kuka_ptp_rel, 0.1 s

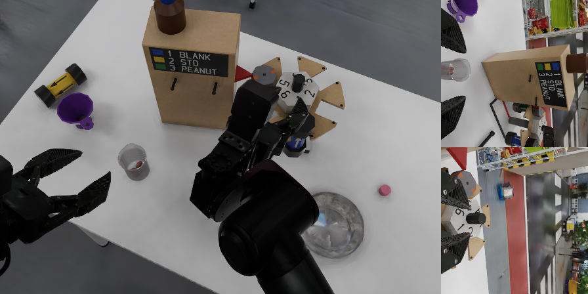R joints -33 -1 53 -96 -46 28 -75, 568 61 207, 93 -12 -36, -13 -99 0, 35. L joints 58 20 36 -158 38 39 -4, 317 304 189, 85 -14 -50, -17 -99 -1, 61. Camera 158 -4 826, 39 19 -90, 43 -90 0

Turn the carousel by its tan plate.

R: PTP_REL {A1 -0.45, A2 0.07, A3 0.13, A4 0.66, A5 -0.02, A6 -0.69, A7 0.04}
R: GRIP(36.0)
L: GRIP(61.2)
